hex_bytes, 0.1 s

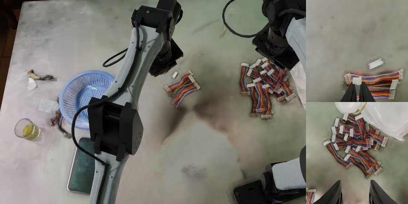R 221 671 357, 18 97 16, 69 0 -72, 31. L -56 796 404, 1 100 3, 85 -3 53, 7. Camera 864, -10 93 36, 99 11 0

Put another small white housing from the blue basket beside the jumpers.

800800800800800800AD47F47FF82A8157F6817FFF
